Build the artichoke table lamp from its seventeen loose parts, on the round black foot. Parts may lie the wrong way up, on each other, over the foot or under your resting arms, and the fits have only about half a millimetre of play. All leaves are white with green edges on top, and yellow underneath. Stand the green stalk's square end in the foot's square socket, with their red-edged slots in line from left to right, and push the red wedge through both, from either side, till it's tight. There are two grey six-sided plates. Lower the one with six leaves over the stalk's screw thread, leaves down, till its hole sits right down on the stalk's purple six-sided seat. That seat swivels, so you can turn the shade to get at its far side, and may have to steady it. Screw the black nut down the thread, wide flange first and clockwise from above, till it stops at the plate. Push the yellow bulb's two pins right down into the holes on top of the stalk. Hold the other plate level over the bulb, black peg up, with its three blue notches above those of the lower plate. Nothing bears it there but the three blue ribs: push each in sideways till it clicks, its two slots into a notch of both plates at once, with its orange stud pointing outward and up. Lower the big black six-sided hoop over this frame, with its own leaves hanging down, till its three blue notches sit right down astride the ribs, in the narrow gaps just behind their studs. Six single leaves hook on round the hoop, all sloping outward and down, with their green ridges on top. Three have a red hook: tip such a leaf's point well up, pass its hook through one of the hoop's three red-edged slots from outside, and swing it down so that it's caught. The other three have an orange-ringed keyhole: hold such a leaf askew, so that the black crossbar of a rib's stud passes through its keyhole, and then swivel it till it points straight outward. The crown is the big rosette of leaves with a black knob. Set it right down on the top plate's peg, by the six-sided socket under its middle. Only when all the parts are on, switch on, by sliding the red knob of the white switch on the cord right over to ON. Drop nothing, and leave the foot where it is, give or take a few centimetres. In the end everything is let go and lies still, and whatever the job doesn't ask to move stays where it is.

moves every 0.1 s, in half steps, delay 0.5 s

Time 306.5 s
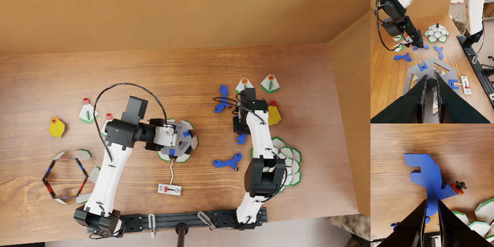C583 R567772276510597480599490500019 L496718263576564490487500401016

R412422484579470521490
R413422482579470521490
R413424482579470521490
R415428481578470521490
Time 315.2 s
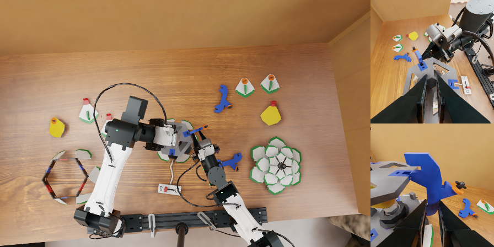C583 R515736272464516592593499537019 L496718263576564490487500401016

R469486491503490503490
R455480484502480505490 L505498498499500497490
R438474476502470505490 L507498498
R433476479502468505490 L510496497499502496490
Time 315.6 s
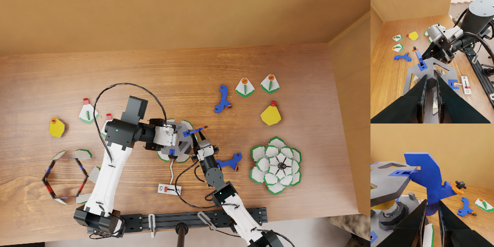C583 R515736271467516593594499534019 L496718263576564490487500401016

R431478478504466506490 L510496497
R430486476504466508490 L510496497
R429494473502464507490 L508496496
R427496466501462509490 L508496496
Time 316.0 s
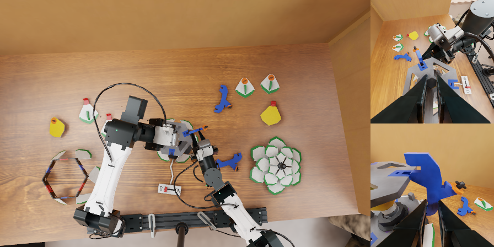C583 R514736272468517593595499532019 L495718264576564490487500401016

R425498459499460508490 L508496494
R424492457500458506490 L510496495
R422488452499456508490 L510496495499502496490
R416482454499454508490 L510496495
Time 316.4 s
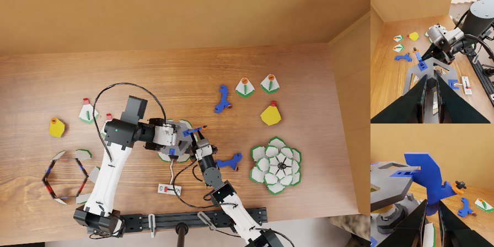C583 R514736272468516593594499533019 L495717264577564491487501401016

R412476455499452508490 L510496495
R408476455499450508490 L508496494
R403480456499448510490 L509496493498502495490
R404486454500448511490 L509496493
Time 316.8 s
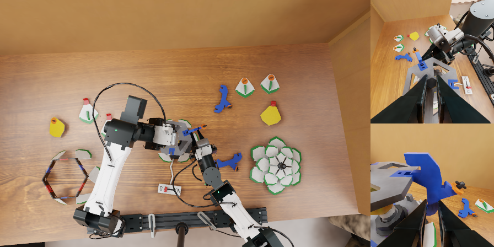C583 R513736272468515593594498533019 L495717264577564491487501401016

R406492455500448511490 L509496493
R407496451500448511490 L510496491
R409498445499448510490 L510496491497502497490
R411492446497448509490 L510496489495502496490
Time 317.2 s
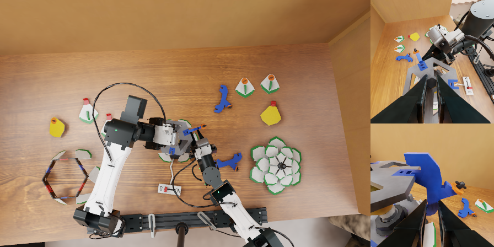C583 R513736273468516593594498533019 L496717265577563491487502401016

R410486448497448509490 L510496489495502496490
R410486448499448510490 L510496489495502496490
R410486448499448510490 L510496489495502496490
R408486447499448510490 L510496489495502496490
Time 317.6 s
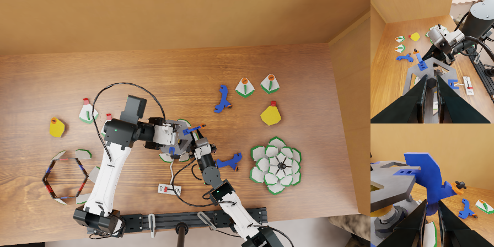C583 R513736273468515593594498533019 L495717265577563492488502401016

R410486448499448510490 L510496491497502497490
R421486453499454510490 L508498490
R430488457499460508490 L505500491
R438488459499464508490 L503500491496502499490
